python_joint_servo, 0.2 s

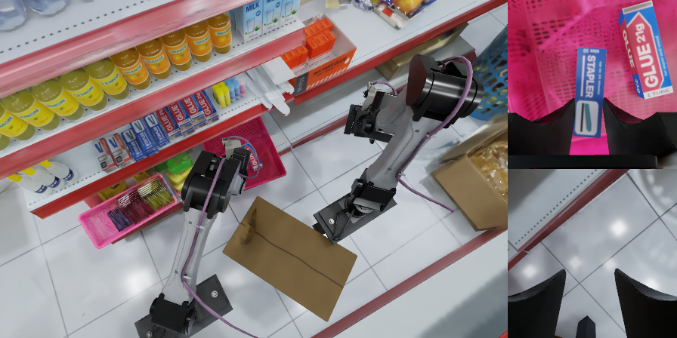R joints -46 114 26 38 -4 -5, 227 -495 324, 48 -41 -78, -64 -77 0, 61. L joints -47 161 78 32 -18 -21, 358 -54 181, 63 -22 -75, -34 -94 0, 34. Camera 14 59 1154, 30 -17 -94, -50 -87 0
right.servo_j([-0.810, 1.998, 0.447, 0.661, -0.070, -0.085])
right.gripper.move(0.061)
left.servo_j([-0.815, 2.810, 1.359, 0.550, -0.311, -0.359])
left.gripper.move(0.034)

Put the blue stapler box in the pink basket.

right.gripper.move(0.062)
left.servo_j([-0.815, 2.854, 1.428, 0.535, -0.354, -0.384])
left.gripper.move(0.027)
